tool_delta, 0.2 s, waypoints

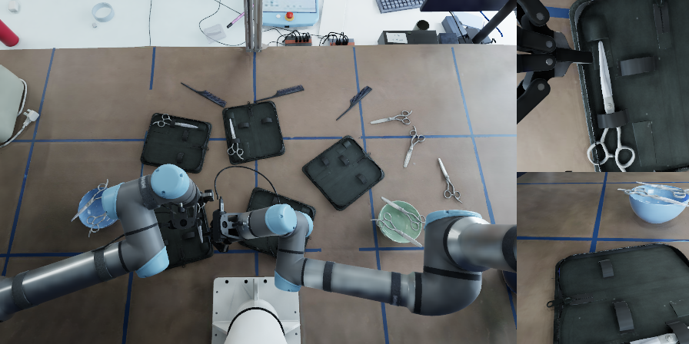R -156 997 99, -75 66 -7, -7 1 100, 0. L -198 973 202, -2 100 5, -100 -1 -9, 72. Camera 1041, 1 96 29, 100 -1 0

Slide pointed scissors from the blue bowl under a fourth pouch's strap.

R501500500500500500499 L499501495500500500501
